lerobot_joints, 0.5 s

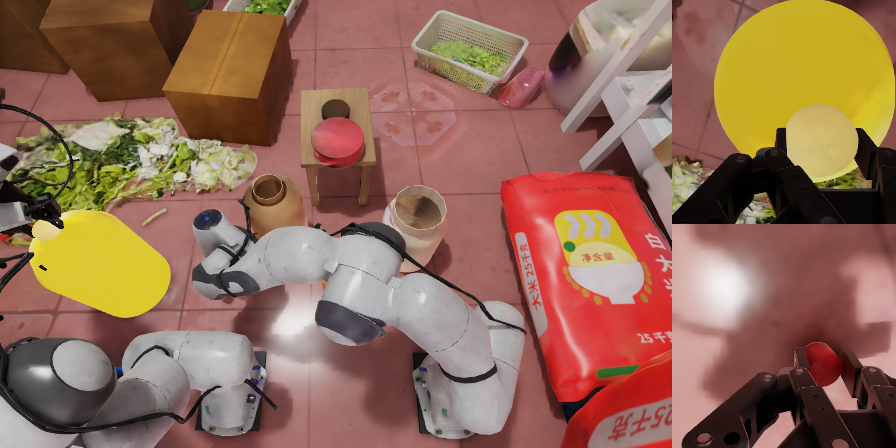R joints 67 45 -2 -92 14 137 -6, 270 339 23, -12 7 -99, -86 49 14, 30. L joints 0 -30 42 -122 20 99 11, 267 661 399, 0 0 -100, -39 92 0, 53. Camera -83 -12 1107, 46 2 -89, 1 -100 -2
{"right_j1.pos": 66.7, "right_j2.pos": 44.5, "right_j3.pos": -2.2, "right_j4.pos": -92.2, "right_j5.pos": 14.3, "right_j6.pos": 136.6, "right_j7.pos": -6.5, "right_grip.pos": 34, "left_j1.pos": 0.4, "left_j2.pos": -29.9, "left_j3.pos": 42.4, "left_j4.pos": -122.0, "left_j5.pos": 20.4, "left_j6.pos": 99.1, "left_j7.pos": 11.5, "left_grip.pos": 59}

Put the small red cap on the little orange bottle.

{"right_j1.pos": 66.8, "right_j2.pos": 45.2, "right_j3.pos": -2.1, "right_j4.pos": -91.7, "right_j5.pos": 14.3, "right_j6.pos": 136.7, "right_j7.pos": -6.3, "right_grip.pos": 0, "left_j1.pos": -4.2, "left_j2.pos": -32.2, "left_j3.pos": 45.6, "left_j4.pos": -122.0, "left_j5.pos": 22.8, "left_j6.pos": 98.1, "left_j7.pos": 30.9, "left_grip.pos": 14}
